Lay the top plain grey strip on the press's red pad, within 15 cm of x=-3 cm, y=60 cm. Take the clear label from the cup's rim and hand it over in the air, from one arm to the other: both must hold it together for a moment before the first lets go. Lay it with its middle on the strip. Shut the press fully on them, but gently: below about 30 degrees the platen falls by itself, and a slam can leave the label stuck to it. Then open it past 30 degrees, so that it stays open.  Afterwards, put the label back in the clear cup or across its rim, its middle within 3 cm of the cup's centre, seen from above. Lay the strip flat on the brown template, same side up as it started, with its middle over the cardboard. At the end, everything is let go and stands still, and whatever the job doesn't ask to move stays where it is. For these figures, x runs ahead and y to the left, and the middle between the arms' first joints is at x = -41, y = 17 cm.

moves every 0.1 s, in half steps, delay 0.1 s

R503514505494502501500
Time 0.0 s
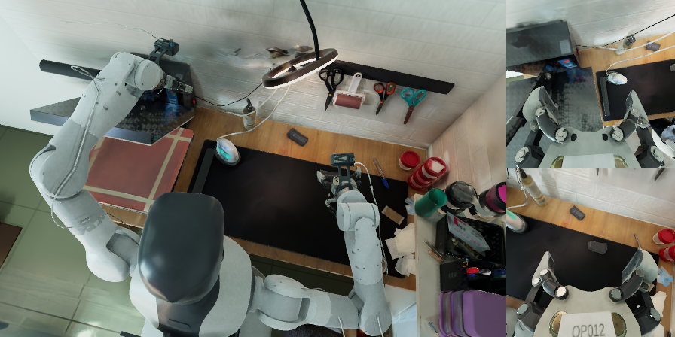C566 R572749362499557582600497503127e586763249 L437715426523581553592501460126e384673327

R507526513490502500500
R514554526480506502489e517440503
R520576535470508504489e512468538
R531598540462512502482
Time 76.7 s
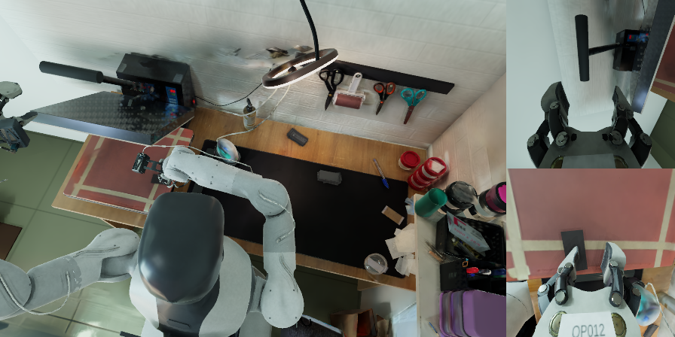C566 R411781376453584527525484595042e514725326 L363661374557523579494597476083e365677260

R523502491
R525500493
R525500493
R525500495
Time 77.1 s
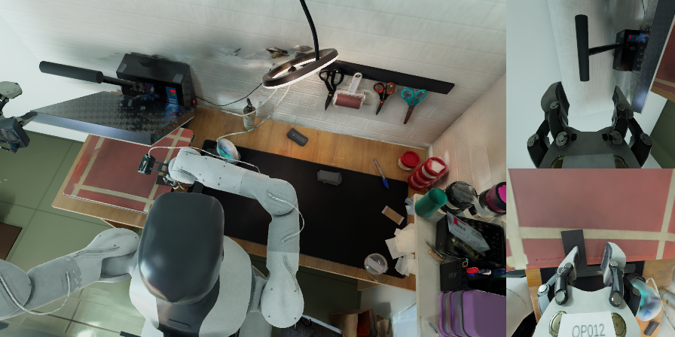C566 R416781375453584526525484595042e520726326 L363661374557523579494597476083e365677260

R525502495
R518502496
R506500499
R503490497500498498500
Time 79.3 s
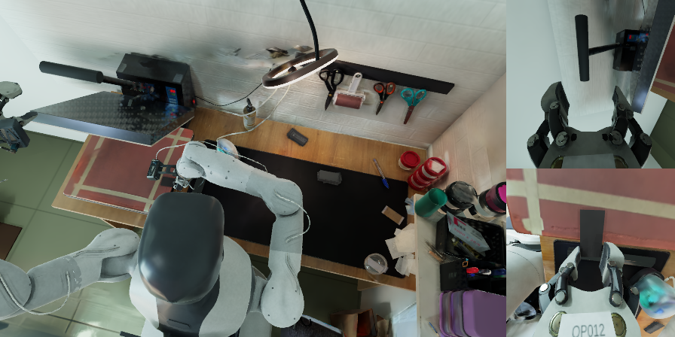C566 R425783365459591504513502599036e524727326 L363661374557523579494597476083e365677260

R502502500500500500495
R502502502500500498495
R502502502500500498505
hold
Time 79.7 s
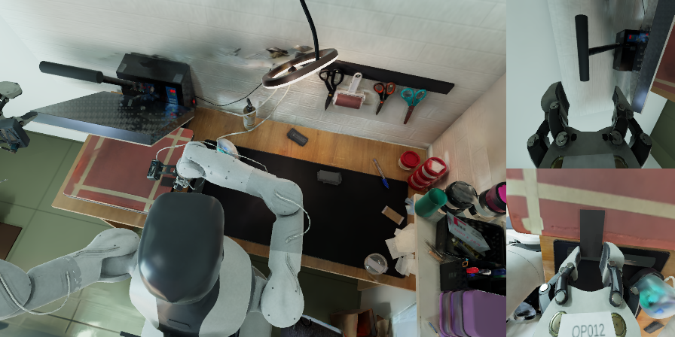C566 R425783365459591504514502599036e524727326 L363661374557523579494597476083e365677260

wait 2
R508484498
R514468497
R535456484507508492500
R557454469511516485500
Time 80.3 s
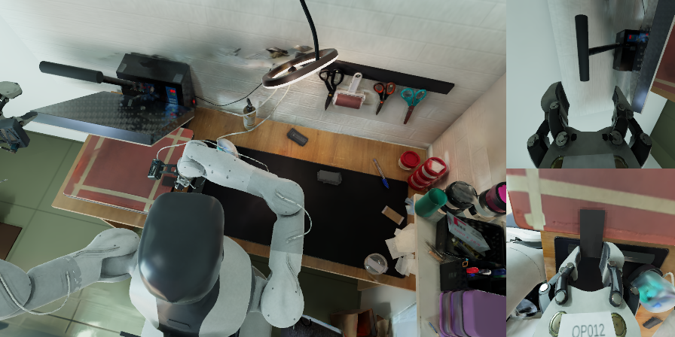C566 R428781364462592505515501599036e525724325 L363661374557523579494597476083e365677260

R569474448515520474500
R575496441519526465500
R578508434520526461500e503418465
R581508438520528461500e489412457
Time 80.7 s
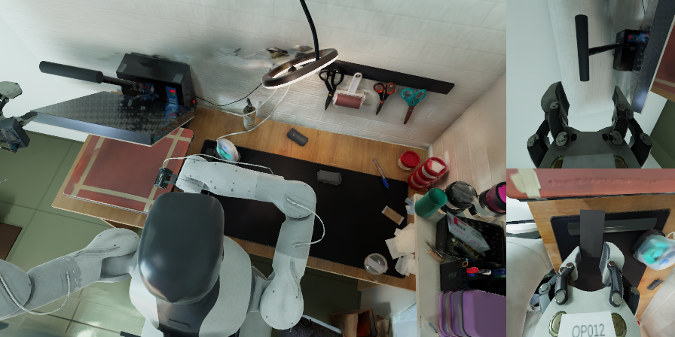C566 R444778353486597521533484593036e531712320 L363661374557523579494597476083e365677260

R588506444518530461500
R588506442517532464500
R591504446511538467500e476434456
R595502449508540470500e476436454
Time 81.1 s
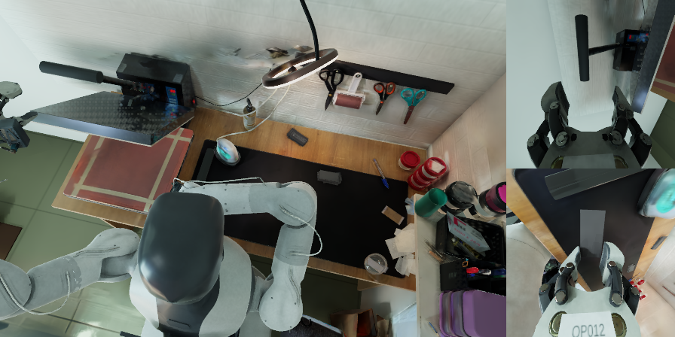C566 R462781341518594530549465580036e528698313 L363661374557523579494597476083e365677260

R602498462505544474500
R603498464502546479500
R600496470497548484500
R599494475494550489500e525470462
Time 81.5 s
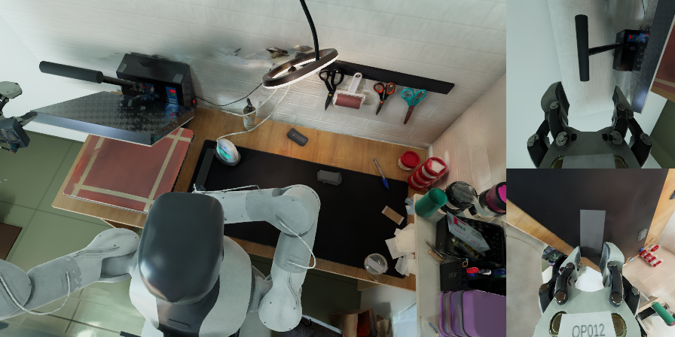C566 R481781335539589523564456563036e528691306 L363661374557523579494597476083e365677260

R598492479492552493500e530470459
R599488485494552493500
R599490483493552495500
R598494481493552495500
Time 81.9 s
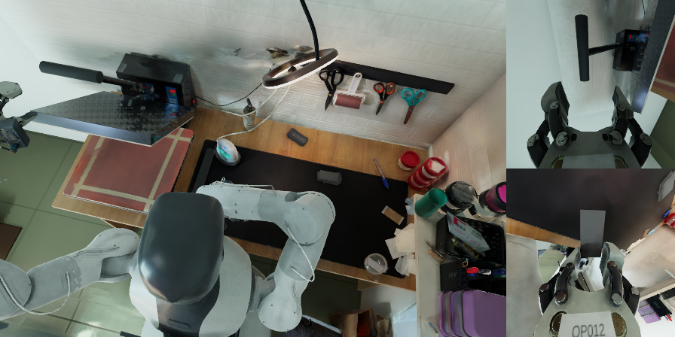C566 R501780331548588501581455539036e534687300 L363661374557523579494597476083e365677260

R598494481493554495500e532482460
R600494481493554495500e526480458
R604494488497552495500
R606498488499554496500
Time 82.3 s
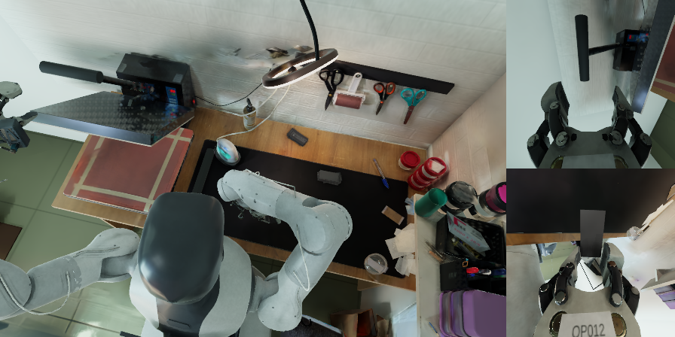C566 R522779326547585478588454510036e541684293 L363661374557523579494597476083e365677260

R608502489503554495500
R610504491507554494500e533496462
R613510494511552496500e533498462
R618512499517552492500
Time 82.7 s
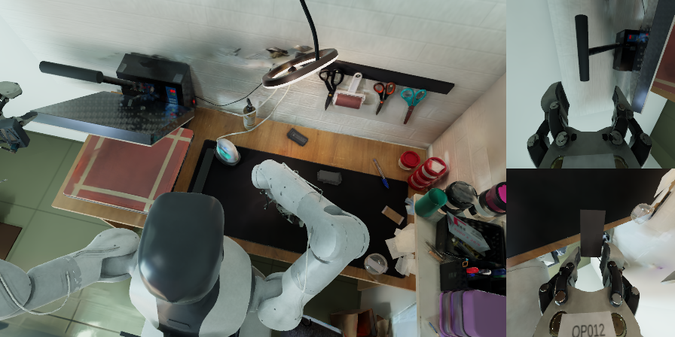C566 R547780324538585464583451472036e550684286 L363661374557523579494597476083e365677260

R617518503521552493500
R616522506523548493500
R619524509528544488500
R619526511532542487500e503494483
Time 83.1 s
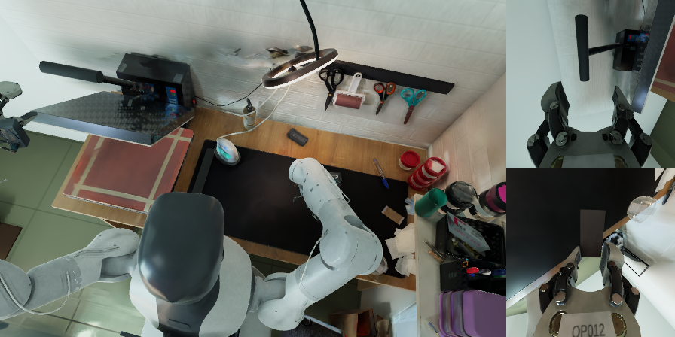C566 R568784325531589466568454442036e555685280 L363661374557523579494597476083e365677260

R617528514534538487500
R614530518535536484500
R606536518538536486500e535520482
R607534520537534484500
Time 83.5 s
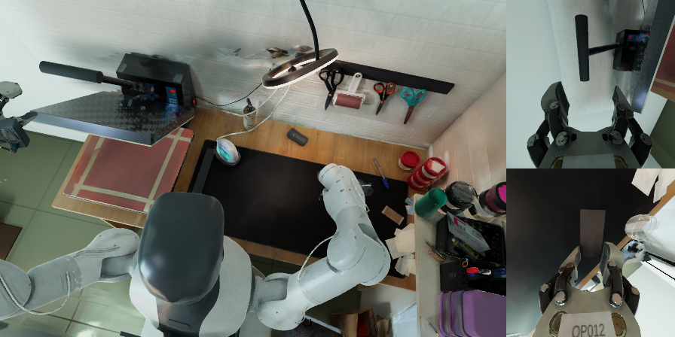C566 R594791329533593484541470414036e561688275 L363661374557523579494597476083e365677260

R608536518535532484500
R604538519538532488500
R590534518534528489500e529528494
R579528514528526490500e508514510
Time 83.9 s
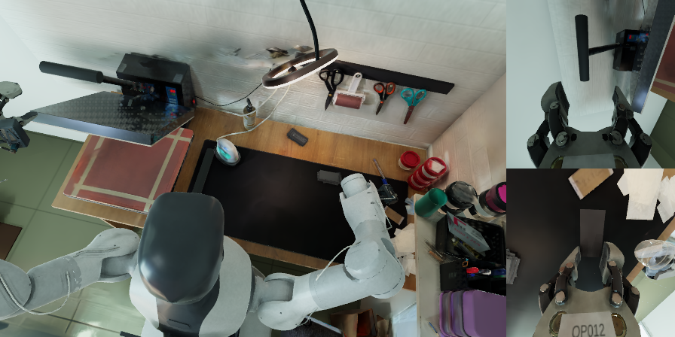C566 R613796332540592498521489403036e570694271 L363661374557523579494597476083e365677260

R559518510518518490500
R540514504511512494500
R515508505506504499500e493498514
R505502503e489492515
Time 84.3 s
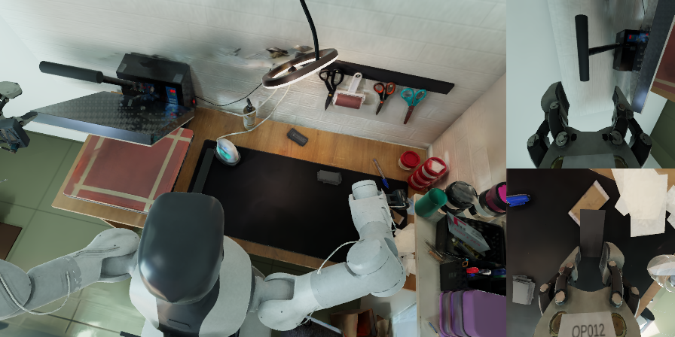C566 R623800334545589505509501400036e571696272 L363661374557523579494597476083e365677260

hold
hold
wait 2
R511506506
R522510508
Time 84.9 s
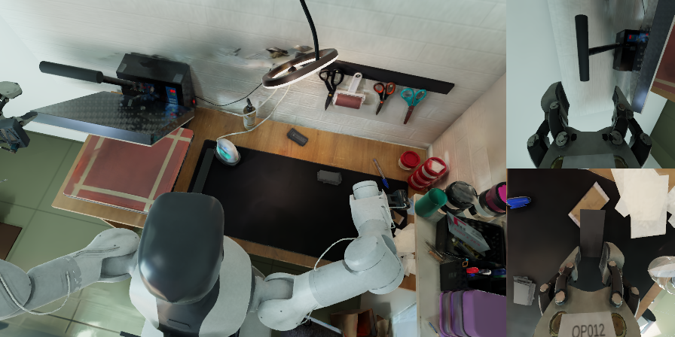C566 R624800334545589505509501400036e570696274 L363661374557523579494597476083e365677260

R541518512e499514535
R554524515e501522543
R555524507
R542526503
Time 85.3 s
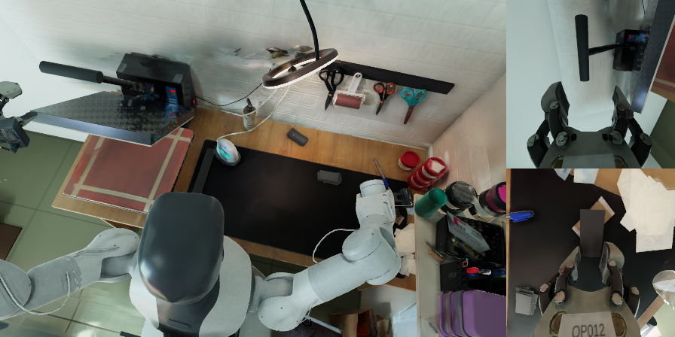C566 R632803337545589506510501400036e571699279 L363661374557523579494597476083e365677260

R523526501
R511522502
R503512503500500500514
R501504504500500500514e494500510
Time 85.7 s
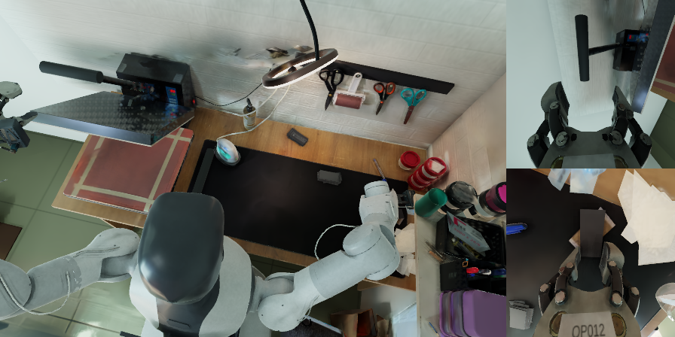C566 R637808337545589505509501400039e572703283 L363661374557523579494597476083e365677260

R498498502500500500510e493496508
R502498500
hold
hold
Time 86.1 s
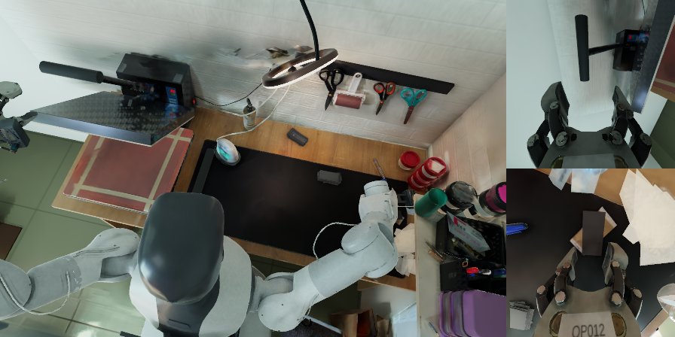C566 R637808337545589505509501400049e571702283 L363661374557523579494597476083e365677260

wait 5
R494484499500500500507
R489470498500500500507
R459452499502500500511
R430444497502500500508
R422448498500498500510
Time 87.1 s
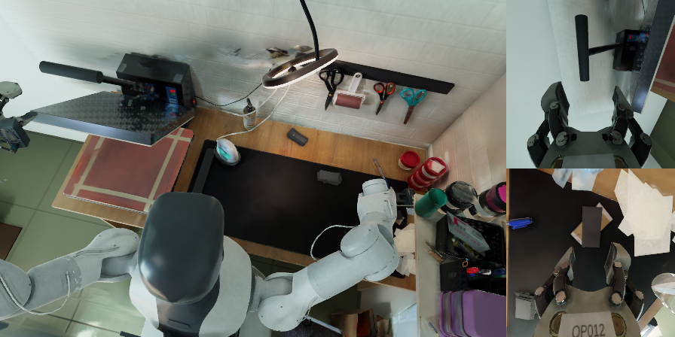C566 R631802336545589504508501400059e569698281 L363661374557523579494597476083e365677260

R430454499500498500507e453448490
R449466501502498500506e455460499
R469474498
R487490495
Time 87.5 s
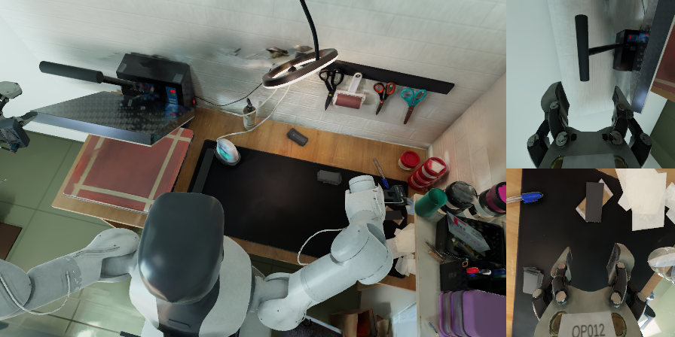C566 R619794336545589505509501400068e562689278 L363661374557523579494597476083e365677260

R496496499
hold
hold
hold
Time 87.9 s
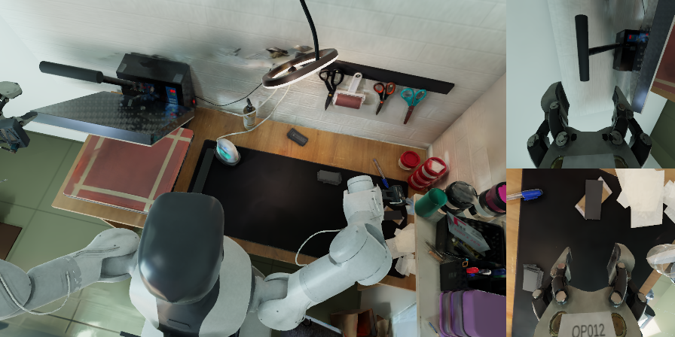C566 R618793336545589505510501400069e560688278 L363661374557523579494597476083e365677260

hold
hold
hold
hold
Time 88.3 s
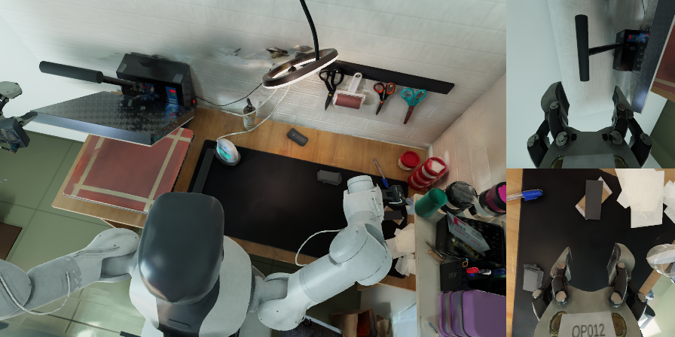C566 R618793336545589505510501400069e560688278 L363661374557523579494597476083e365677260

hold
hold
hold
hold
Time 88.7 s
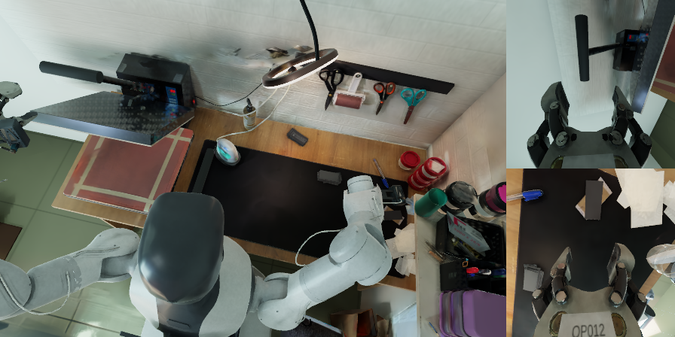C566 R618793336545589505510501400069e560688278 L363661374557523579494597476083e365677260

hold
hold
hold
hold
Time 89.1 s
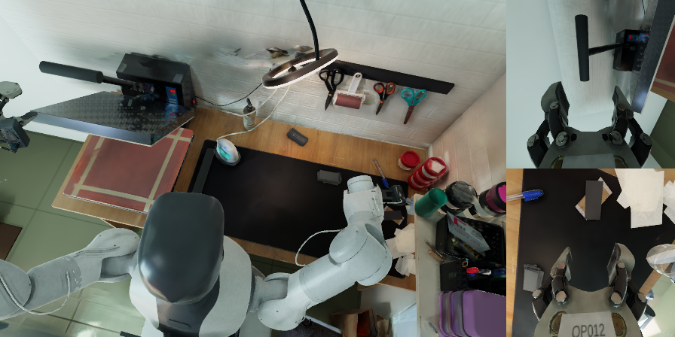C566 R618793336545589505510501400069e560688278 L363661374557523579494597476083e365677260

done
